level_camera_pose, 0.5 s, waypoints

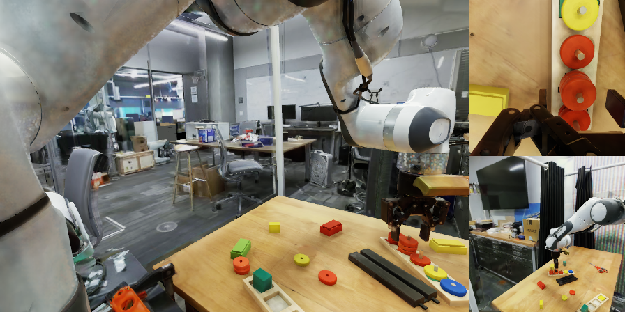R 413 317 513, 0 100 0, -100 0 3, 62. Camera 366, -1 20 98, 100 3 0
R603579378500600500400500503062

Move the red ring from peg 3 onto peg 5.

R602575375499600500400499502062
